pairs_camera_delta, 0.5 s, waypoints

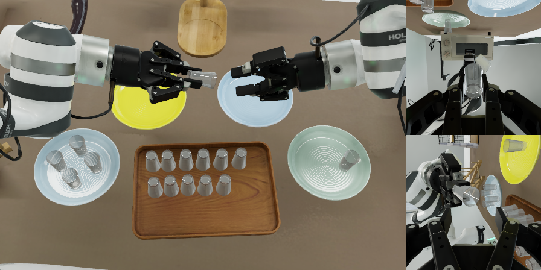R 68 -103 814, -98 13 17, 21 47 86, 61. L -15 -112 815, 95 12 27, -3 -87 49, 27. Camera 850, 2 -49 -87

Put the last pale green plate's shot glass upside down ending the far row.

R: position x=+70 y=+37 z=+3 rotation rx=+0.3 ry=+16.8 rz=-8.5 grip=-1 | L: position x=+28 y=+62 z=-23 rotation rx=-0.3 ry=-16.7 rz=+9.6 grip=-27
